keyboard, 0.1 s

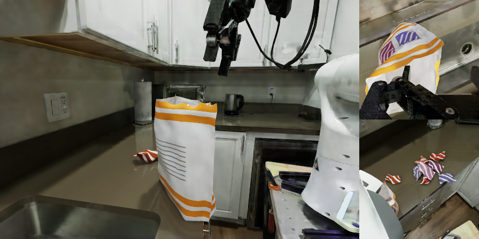R 75 -25 373, -24 96 -15, -48 -25 -84, 88. Camera 308, 0 21 98, 100 -1 0

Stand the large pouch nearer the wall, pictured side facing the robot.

> a1 f1 w11 i1 q1 j1 x36
